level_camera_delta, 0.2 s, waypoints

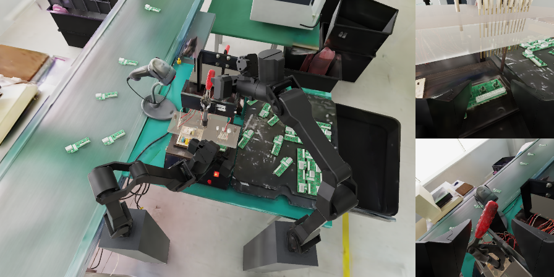R 49 555 519, -71 37 60, 71 42 57, 50. L 65 844 441, 55 36 75, 80 1 -60, 51. Camera 942, 2 87 50, 100 -2 0

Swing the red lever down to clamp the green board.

R500500500501500500501 L497499498500500500500
